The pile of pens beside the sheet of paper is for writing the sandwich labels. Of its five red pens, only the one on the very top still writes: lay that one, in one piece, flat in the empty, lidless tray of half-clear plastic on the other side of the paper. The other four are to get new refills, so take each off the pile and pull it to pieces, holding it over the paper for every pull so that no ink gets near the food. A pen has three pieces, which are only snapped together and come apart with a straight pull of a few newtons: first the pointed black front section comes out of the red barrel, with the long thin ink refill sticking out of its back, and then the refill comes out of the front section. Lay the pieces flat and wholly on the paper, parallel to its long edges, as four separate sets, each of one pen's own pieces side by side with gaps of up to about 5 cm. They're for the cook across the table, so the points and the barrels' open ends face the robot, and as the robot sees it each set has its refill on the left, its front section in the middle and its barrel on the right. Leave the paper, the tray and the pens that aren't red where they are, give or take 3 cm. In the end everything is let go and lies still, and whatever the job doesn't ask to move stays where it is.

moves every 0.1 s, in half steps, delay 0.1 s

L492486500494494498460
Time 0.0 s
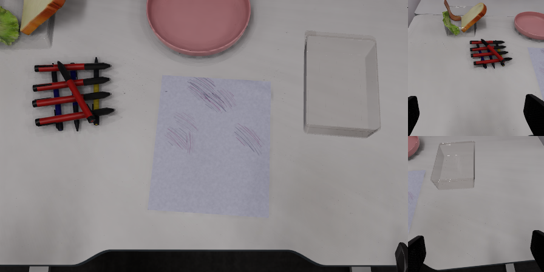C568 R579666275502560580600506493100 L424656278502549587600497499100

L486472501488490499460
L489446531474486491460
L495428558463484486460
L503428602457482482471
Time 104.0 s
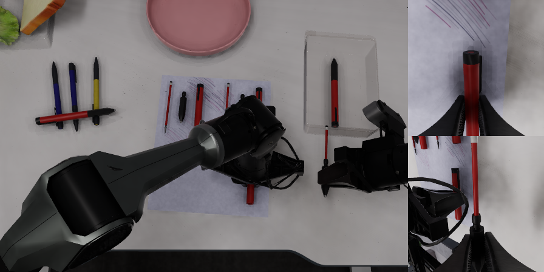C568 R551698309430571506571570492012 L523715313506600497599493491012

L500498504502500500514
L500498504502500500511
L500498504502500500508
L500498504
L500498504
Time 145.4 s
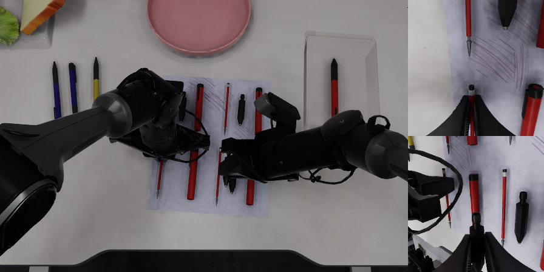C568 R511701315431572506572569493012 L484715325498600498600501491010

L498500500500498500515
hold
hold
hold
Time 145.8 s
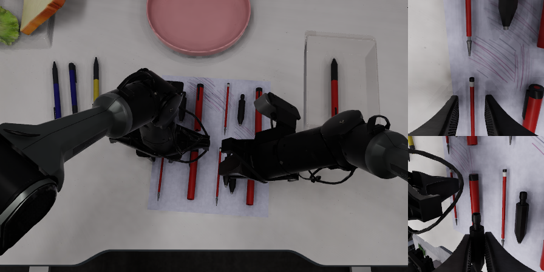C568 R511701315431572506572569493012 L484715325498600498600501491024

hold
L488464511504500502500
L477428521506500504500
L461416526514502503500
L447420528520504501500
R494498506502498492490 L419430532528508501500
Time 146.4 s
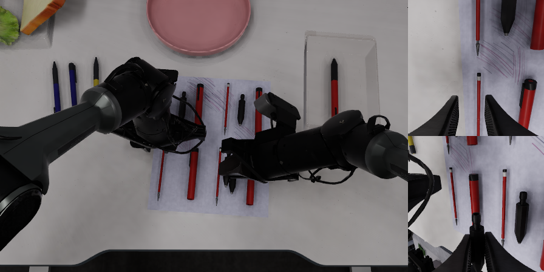C568 R511701315431572506572569493012 L481705329499600504600501492024

R489496513501496484490 L395438533532512501500
R477500515501498472490 L392442537534514500500
R472508511498500464490 L400444539534514498500
R468516503494502454490 L415450534528510497500
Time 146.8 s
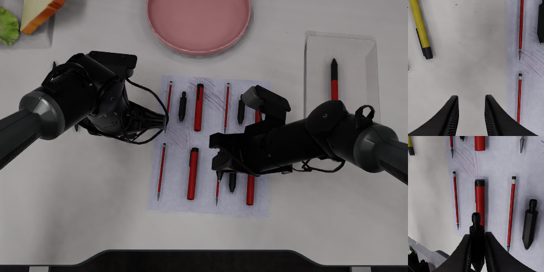C568 R507700317437578506578563495012 L466697332500598517599502488024

R470520497490500448490 L429454527526508495500
R468520503489504442490 L433456525524508495500
R466522508491504436490 L433456525524510495500
R464522510493506430490 L437458525524510497500
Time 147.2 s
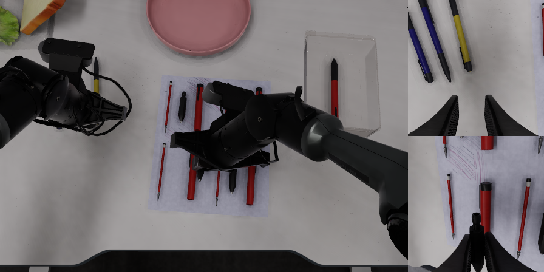C568 R498703318464593501593536494012 L451689337504595532599501483024

R465522514495508426490 L441460523524510497500
R476526511495508438490 L459470516518508497500
R488532509498508450490 L474480511512506497500
R496538498497504472490 L496498504504504500500
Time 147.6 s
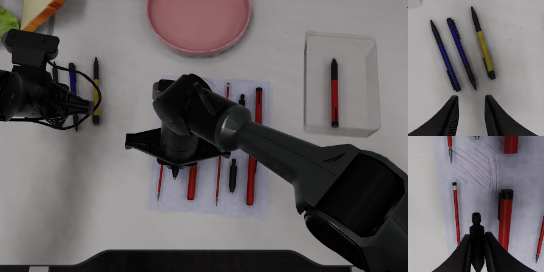C568 R489708320496600498600504493012 L442685339507591540598501479024

R496540490498502490490 L512510499498506500500
R500532492 L512510499
R504522496498502498490 L510508500
R504516500 L506502502
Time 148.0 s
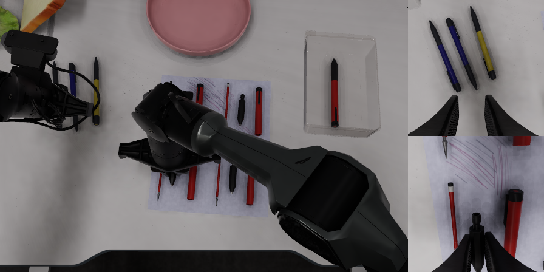C568 R489713318501600497600499493012 L443686339508592539598501478024

R506512500 L506502502
R504506500 L506500502
R504502502 L506500502
R504502502 L504500502
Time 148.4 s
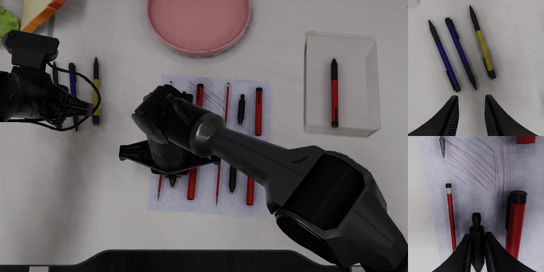C568 R489715318502600496600498493012 L443687339508592539597501478024

R504502500 L504500502
R504502500 L504500502
R504502502 L504500502
R504502502 L504500502
R506502502 L504500502
R504500500 L504500502
R504500500
R504502502
R504502502
R504500502
R504500502
R504500502
R504500502
R504500502
R504500502
R504500502
R504500500
R504500500
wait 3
R502500502502502500514
R502498502502502500506
hold
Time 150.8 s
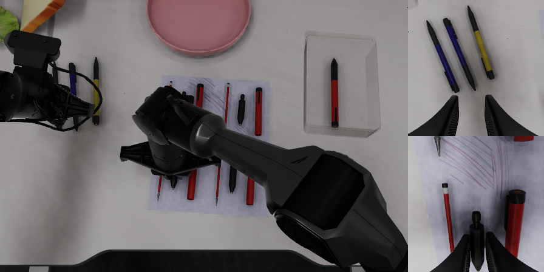C568 R490715317502600496600498492020 L444687339508592539597501477024

R500496502
R500496502
R500496502
R500496502
R511458516504500498500
R521420527508500498500
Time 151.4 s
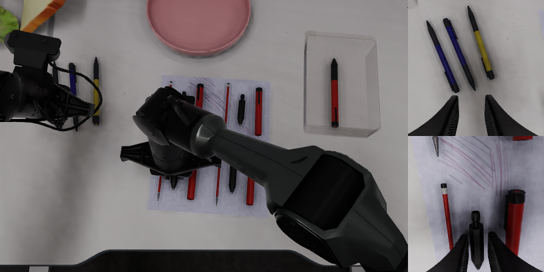C568 R489715318502600496600498492018 L444687339508592539597501477024

R539418530512498499500
R557432525514498499500
R597454522518494497500
R627468520522490495500
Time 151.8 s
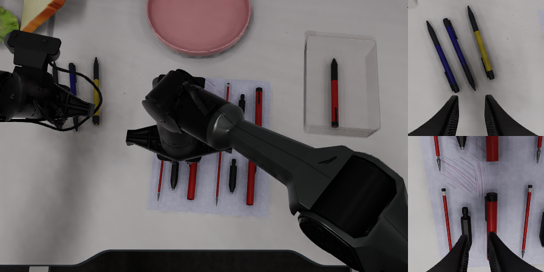C568 R497702321501600503600499491018 L444687339508592539597501477024

R647466525526486497500
R655462529528486497500
R660460531530484497500
R659460529530484497500
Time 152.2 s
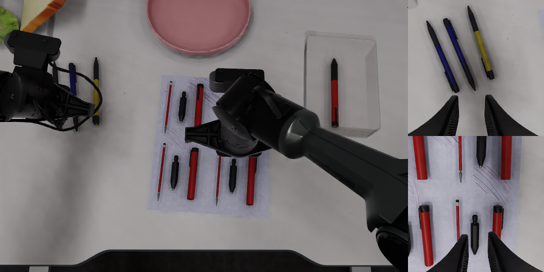C568 R520697323502599515600499496018 L444687339508592539597501477024

R659460527530484497500
R659458525530482497500
R653460523528484499500
R645462519526486501500
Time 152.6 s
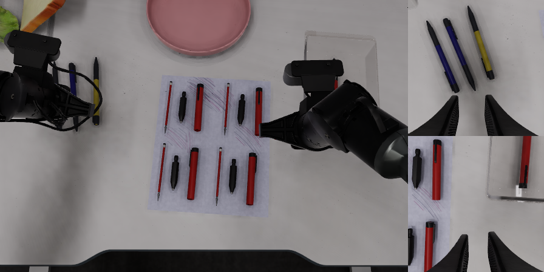C568 R547690327501595530600499502018 L444687339508592539597501477024

R617468517522488501500
R591474514518488501500
R552484510512490501500
R526492505506492502500
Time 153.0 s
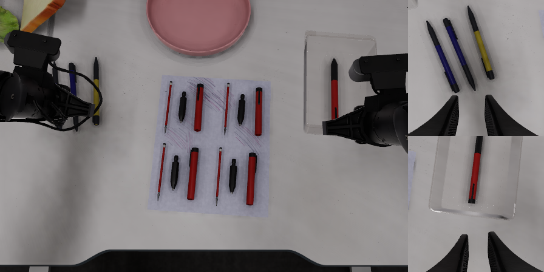C568 R568685329498591541600499508018 L444687339508592539597501477024

R502506502500494500500
R490516500496494500500
R490514502
R492512502
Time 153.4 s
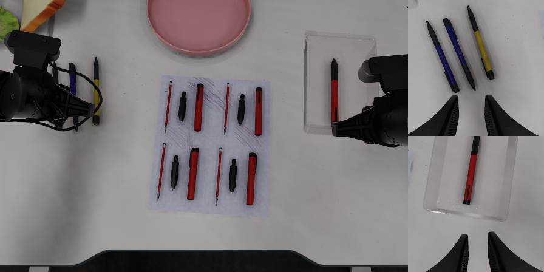C568 R568686329497591541600499510018 L444687339508592539597501477024

R494508502
R494506502
R494506502
R494506502
R494506502
R496506502
R496506502
R496506502
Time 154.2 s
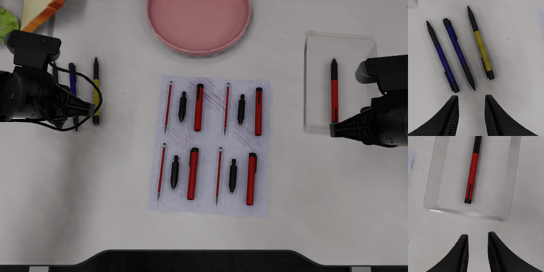C568 R568686329496591541599499510018 L444687339508592539597501477024

R498504502
R498504502
R498504502
R498504502
R498504502
R498504502
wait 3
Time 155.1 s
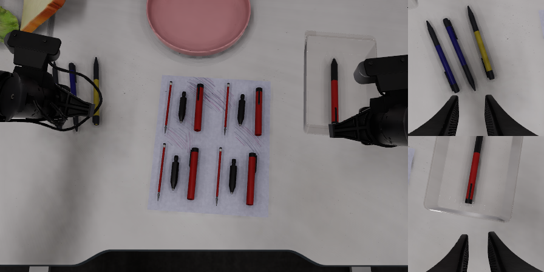C568 R568687329496592540599499511018 L444687339508592539597501477024

hold
hold
hold
hold
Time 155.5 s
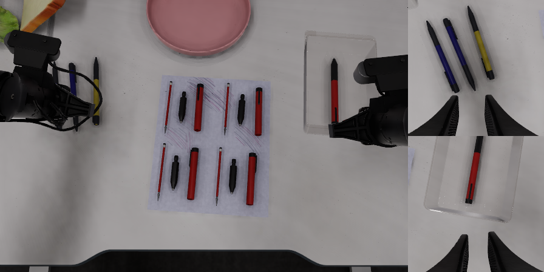C568 R567687329496592540599499511018 L444687339508592539597501477024

hold
hold
hold
hold
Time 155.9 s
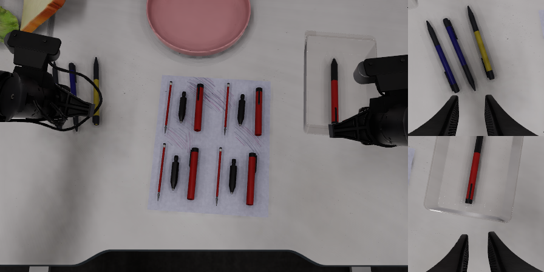C568 R567687329496592540599499511018 L444687339508592539597501477024

hold
hold
hold
hold
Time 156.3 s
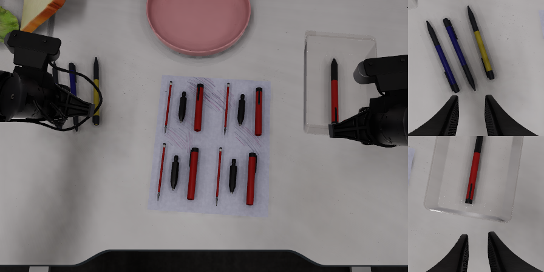C568 R567687329496592540599499511018 L444687339508592539597501477024

done
